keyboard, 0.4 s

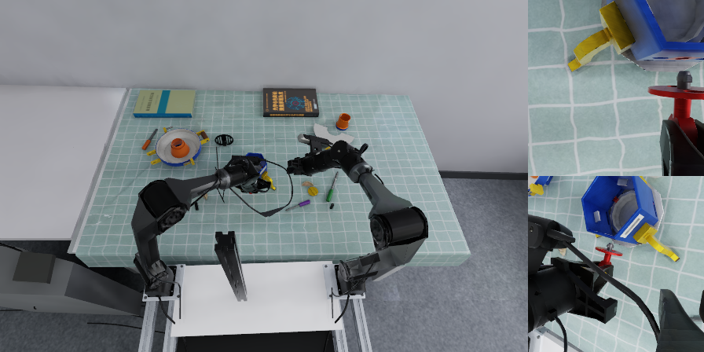R 111 786 504, -54 80 26, 84 50 20, 21. L -32 888 490, 4 96 27, 100 -1 -8, 10. Camera 968, 1 85 52, 100 -2 0

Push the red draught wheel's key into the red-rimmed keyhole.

L> f1 x10
